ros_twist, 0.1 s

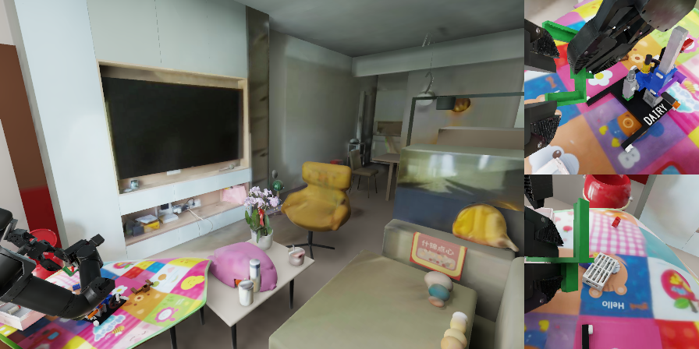R 401 149 215, 27 61 -74, 11 -79 -61, 7. L 362 209 245, 44 -43 -79, -69 40 -60, 33. Camera -243 -1218 1021, 89 39 -24, 41 -91 0

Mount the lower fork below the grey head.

right_twist: {linear: {x: 0.000, y: 0.000, z: 0.000}, angular: {x: 0.00, y: 0.00, z: 0.00}}
right_gripper: {position: 0.000}
left_twist: {linear: {x: -0.011, y: 0.010, z: -0.020}, angular: {x: 0.00, y: 0.00, z: 0.02}}
left_gripper: {position: 0.032}
